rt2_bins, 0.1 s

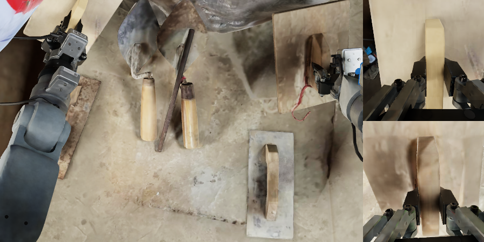R 574 -201 207, 70 22 -68, 24 -97 -7, 21. L 655 333 215, 96 -3 -26, -16 -84 -52, 19. Camera 98 65 1189, 32 2 -95, 6 -100 0

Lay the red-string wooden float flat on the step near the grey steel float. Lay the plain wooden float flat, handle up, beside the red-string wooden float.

0 127 129 128 128 128 128 255 127 128 128 128 128 128 255
